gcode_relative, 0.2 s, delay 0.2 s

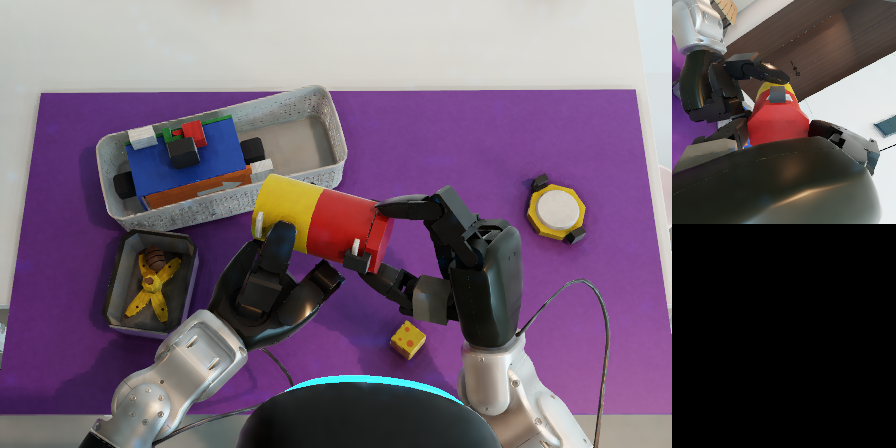R 264 0 207, 26 96 2, 47 -14 87, 55, tips -32 47 137, -32 111 128, -56 41 57. L 281 69 201, 48 -40 78, 75 -26 -60, 54, tips 7 52 133, 7 116 137, 44 42 57. Camera 13 6 855, 37 4 -93, 8 -100 -1

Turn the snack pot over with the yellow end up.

T1 G91 G1 X-0.7 Y0.7 Z1.2 A0.4 B-0.1 C0.2 S76.5
T1 M100 (thumb) -0.2 -3.1 -0.2
T1 M100 (index) -1.3 4.8 -0.2
T2 G91 G1 X0.1 Y0.2 Z-0.9 A0.3 B0.2 C0.0 S10.5
